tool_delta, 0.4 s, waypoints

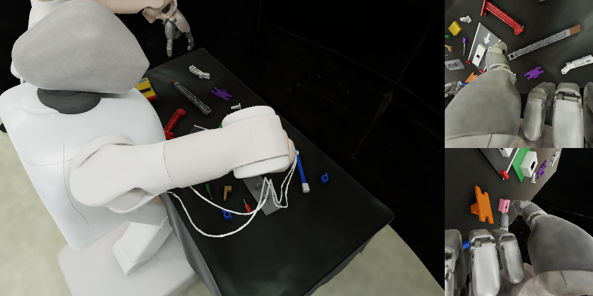R 157 838 653, -43 68 59, -84 -54 1, 15, tips -42 -84 196, -39 -105 194, -22 -78 97, -3 -80 91, 16 -85 80. L -188 692 1024, -28 94 -17, 55 30 78, 98, tips -59 44 196, -61 160 195, -25 78 97, -3 80 93, 15 86 83. Camera 950, -1 79 61, 100 1 0

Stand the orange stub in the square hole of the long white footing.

R505504515505531462502t500499500i500501500 L500500500500500500500
